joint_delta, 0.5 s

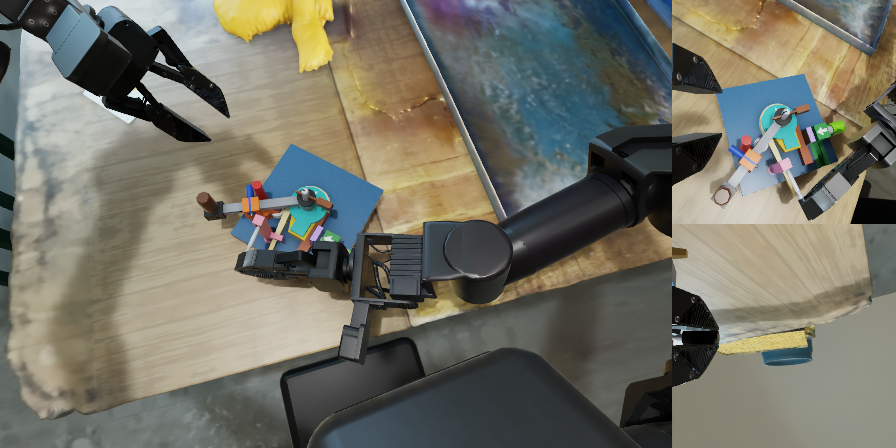R joints 97 -137 -65 -139 18 30 -5, 322 143 144, 34 91 -24, 18 19 97, 12. L joints 70 139 80 -67 38 -35 -89, 498 133 274, -13 -45 -88, -50 80 -33, 37. Camera 170 38 709, 31 -8 -95, -25 -97 0

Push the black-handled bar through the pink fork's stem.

R496505498509497487498488 L500500500500500500500501
